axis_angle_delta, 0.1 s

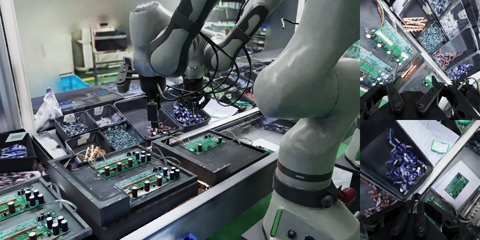R 580 -18 81, 12 -22 -97, -75 -65 5, 12. L 473 269 170, 23 -25 -94, 67 -66 34, 88. Camera -248 848 521, 68 -64 -36, -69 -73 0

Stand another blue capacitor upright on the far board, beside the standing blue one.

right position: -1.7 -0.1 0.1; rotation: 0.66 0.70 0.26 9.8; gripper: 0.0
left position: 0.0 0.0 0.0
